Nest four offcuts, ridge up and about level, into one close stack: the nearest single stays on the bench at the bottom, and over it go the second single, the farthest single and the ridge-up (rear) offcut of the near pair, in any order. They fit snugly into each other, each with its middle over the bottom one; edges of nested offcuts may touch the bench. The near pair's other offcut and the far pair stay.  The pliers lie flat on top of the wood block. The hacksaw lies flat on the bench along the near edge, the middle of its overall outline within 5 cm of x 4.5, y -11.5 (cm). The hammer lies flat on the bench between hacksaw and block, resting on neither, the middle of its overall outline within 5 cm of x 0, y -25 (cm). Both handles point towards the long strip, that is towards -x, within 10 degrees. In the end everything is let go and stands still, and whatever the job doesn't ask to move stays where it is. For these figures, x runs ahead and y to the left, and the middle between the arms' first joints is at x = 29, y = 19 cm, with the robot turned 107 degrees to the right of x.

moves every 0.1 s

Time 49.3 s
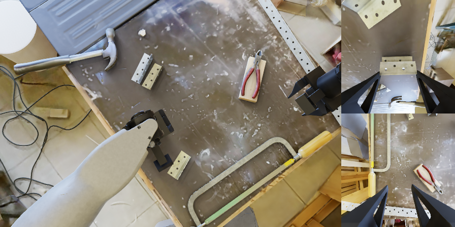C580 R583693295465591476444500583054e677616235 L485715280494600508413499451083e420635195

hold
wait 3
L502504502
L502507503
L502509502
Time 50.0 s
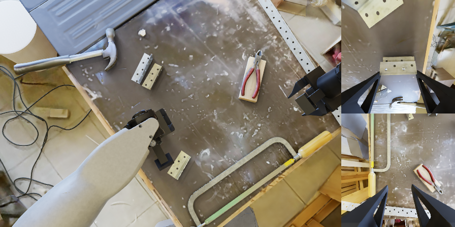C580 R583693295465591476444500583054e677616235 L485716281495600508413500451083e421635195

L501509500
L500507499
L500504500
L500502500499499500514
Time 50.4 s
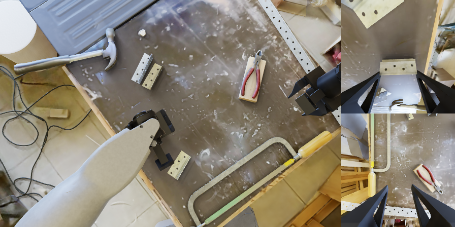C580 R583693295465591476444500583054e677616235 L485719281495600508413499451084e422636195

L500501500500500500507
L500500500500500500506
hold
hold
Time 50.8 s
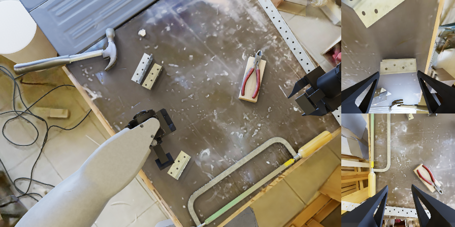C580 R583693295465591476444500583054e677616235 L485719281495600508413499451089e422636195

hold
L499492500
L500484500
L490483509501493498495
L477483522504486498495
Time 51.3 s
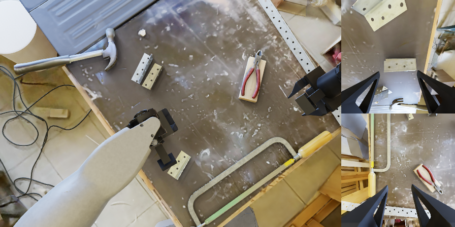C580 R583693295465591476444500583054e677616235 L486715282497600508415501447086e422635195

L473489522503486499500
L472496519502487500495
L474499521503485498495
L476501520503487498500
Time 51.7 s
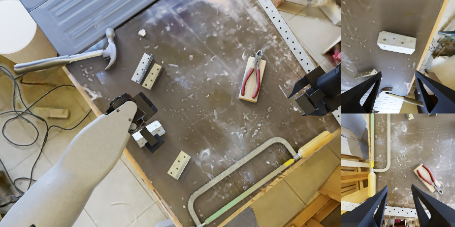C580 R583693295465591476444500583054e677616235 L475712290496599512426504433079e420634195

L475502519502487499495
L474501522503485499495e504506500
L476500521503486499500e505507500
L478502520503487499494
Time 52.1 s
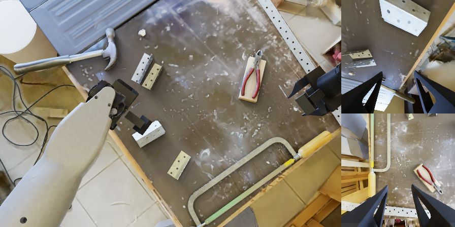C580 R583693295465591476444500583054e677616235 L463711300495599515442510419073e421635195

L476504520503486499495
L479503519503487499500
L476501520503486499494
L475500523503485499495
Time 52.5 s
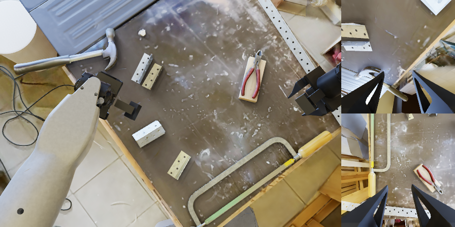C580 R583693295465591476444500583054e677616235 L454713307492598518458513410064e423636197

L478500522503487499500
L478501521503487500494
L476500524504485500495
L479499523503487500500
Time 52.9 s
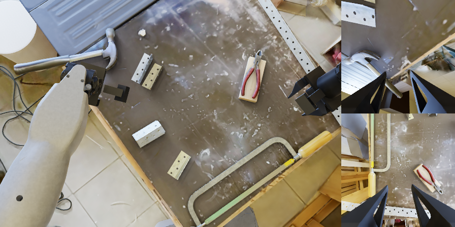C580 R583693295465591476444500583054e677616235 L444714315488597520476517404057e427637201

L477497523503487500500
L475497525504485500500
L478498523504487500500
L478498523503487500500
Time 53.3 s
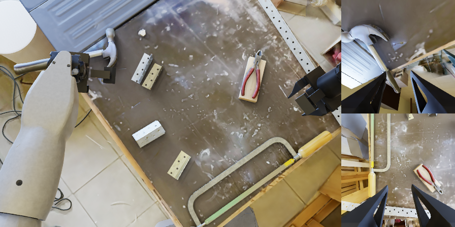C580 R583693295465591476444500583054e677616235 L435713323484596522492521403057e431637205

L476498524503485500500
L479498524504487501500
L483497521503489501500
L485498518502490500500
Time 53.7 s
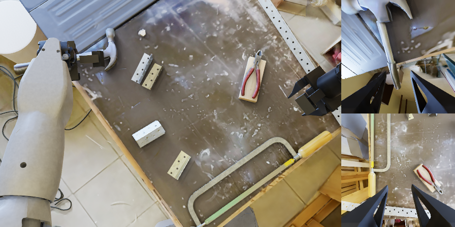C580 R583693295465591476444500583054e677616235 L426713330479595523509525404057e438636212

L487499516502491500500
L490497514502493500500
L492498511502494501500
L495498509502496500500
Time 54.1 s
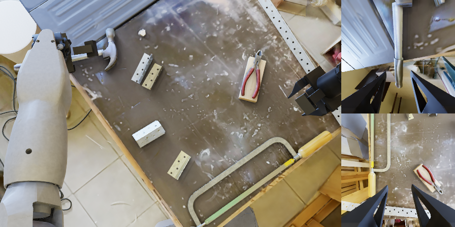C580 R583693295465591476444500583054e677616235 L421713335476594523519528406057e444635218

L499501505
L500504502
L501507501
L501508501e510504504
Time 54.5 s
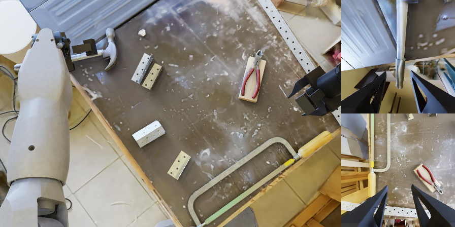C580 R583693295465591476444500583054e677616235 L420714337476594524521529407057e447635220

L502507501
L502506500
L503504499
hold
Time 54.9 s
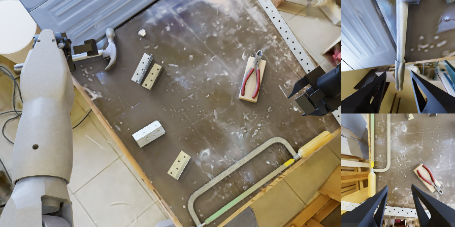C580 R583693295465591476444500583054e677616235 L420716337476594524521529407057e449636220

hold
hold
L502506503500500501500
L505512506499501501500
L507514505499502500491
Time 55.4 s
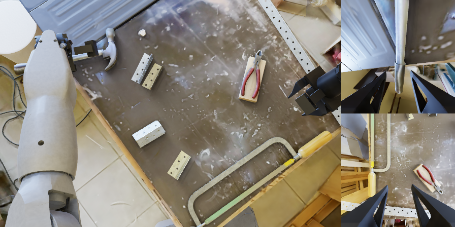C580 R583693295465591476444500583054e677616235 L420719337476594523521528406055e452636222

L509512503500501500491
L505507503501501500489
L501506501500500500495
L498504499499500500493
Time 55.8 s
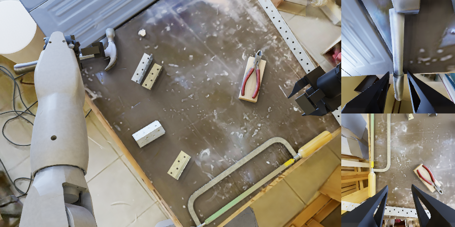C580 R583693295465591476444500583054e677616235 L423723338477594524519528406041e457636225

L498502500
L500499502
L501499503
L501500502501500500462
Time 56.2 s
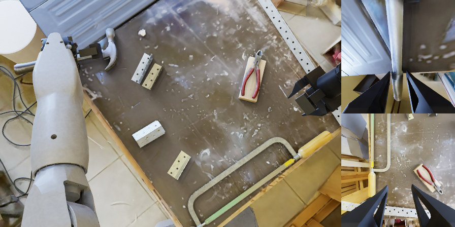C580 R583693295465591476444500583054e677616235 L421724338476594524520528406033e458636225

L501499501501500500462
L501499500500500500473
L502498502500500500473
L501499501500500500473
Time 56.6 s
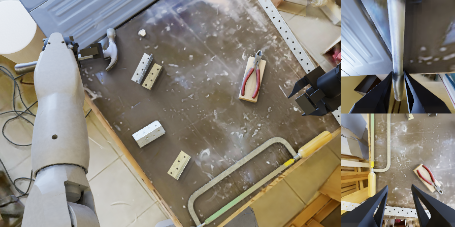C580 R583693295465591476444500583054e677616235 L422724338476594524519529406028e458636225

L499493500
L499487500
L500475502
L495462505
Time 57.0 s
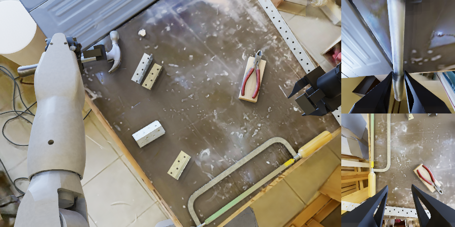C580 R583693295465591476444500583054e677616235 L425722336477595521519525405028e453637222

L493452508
L493449510503500501490
L503463509503504501490
L510477508503506501490
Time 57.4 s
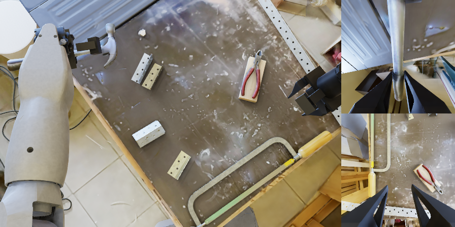C580 R583693295465591476444500583054e677616235 L424709336477595522517526405028e444634218

L514489505502506500490
L511494502501505500490
L509494503502505500490
L509491506503504500490
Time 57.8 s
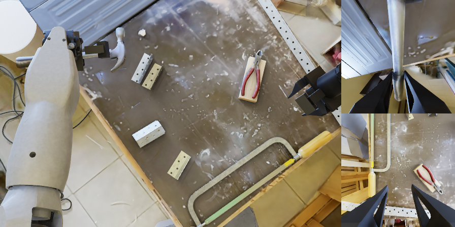C580 R583693295465591476444500583054e677616235 L430710335480595523510526404028e443636216

L505489506503503501490
L503489506502503501490
L505489506502503501490
L505489506502502501490
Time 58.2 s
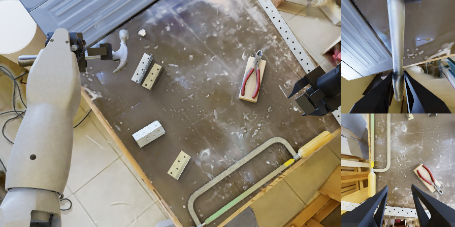C580 R583693295465591476444500583054e677616235 L432710335480595524506526404028e442636216

L502490506
L499490507
L498490506
L498490506
L498490507
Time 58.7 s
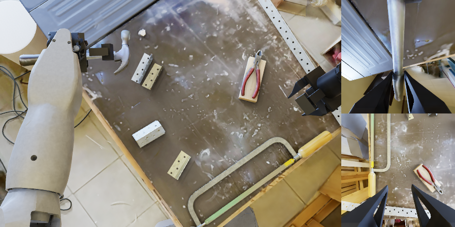C580 R583693295465591476444500583054e677616235 L433710335480595524506526404028e441636215

L499491506
L499492506
L500495504
L500498501
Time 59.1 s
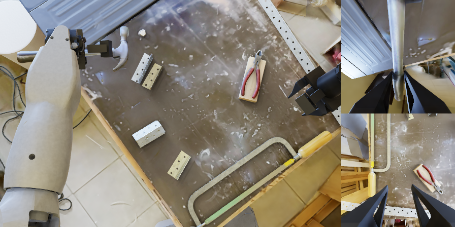C580 R583693295465591476444500583054e677616235 L432707337480594526506528404028e441635216

hold
hold
hold
hold
L515501497500507499490
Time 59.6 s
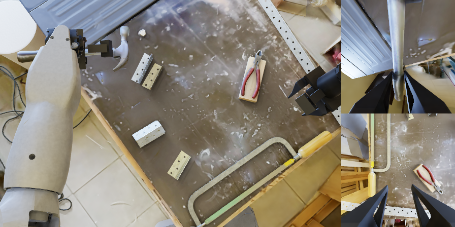C580 R583693295465591476444500583054e677616235 L432707337480594526506528404028e441635216

L530501495500513499490
L533502494500514500490
L532502493500514500490
L535501494500515500490
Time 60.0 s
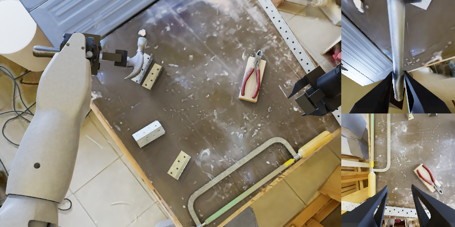C580 R583693295465591476444500583054e677616235 L443707335484594529489528405028e439636213

L534500495500514499490
L530500496500513500490
L532500495500515500490
L529500495500513500490
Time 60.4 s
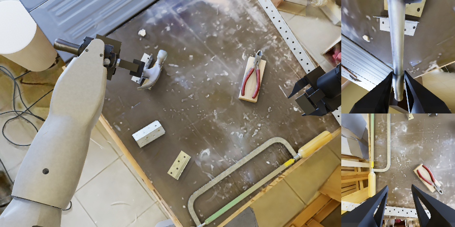C580 R583693295465591476444500583054e677616235 L458707332492595531468527409028e438637211

L533499495500513499490
L535499495501515499490
L533500495501514499490
L534500495500514499490
